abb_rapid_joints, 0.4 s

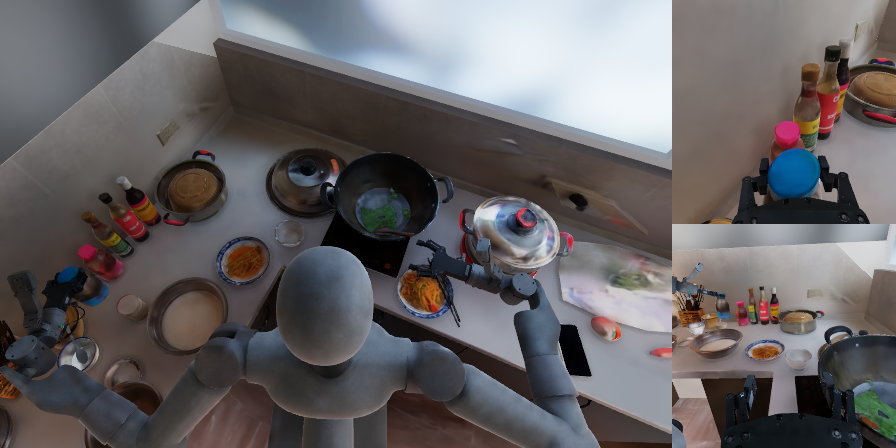R joints -67 65 58 -117 77 -5 66, 294 -216 294, 30 95 0, 95 -30 0, 70. L joints 49 38 -85 -89 -40 34 -47, 192 741 224, 88 33 -34, 34 -94 -1, 52. Camera -130 -17 1145, 51 3 -86, 7 -100 1
T_ROB_R: MoveAbsJ [-66.8,64.6,57.8,-117.4,77.5,-4.8,66.2], vmax, fine, tool0;
T_ROB_R: g_MoveTo 69.7;
T_ROB_L: MoveAbsJ [48.6,37.6,-85.4,-88.9,-40.2,34.1,-47.0], vmax, fine, tool0;
T_ROB_L: g_MoveTo 52.2;

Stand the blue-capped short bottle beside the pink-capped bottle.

T_ROB_R: g_MoveTo 70.4;
T_ROB_L: MoveAbsJ [40.5,42.0,-75.9,-77.9,-37.8,28.9,-37.8], vmax, fine, tool0;
T_ROB_L: g_MoveTo 12.0;
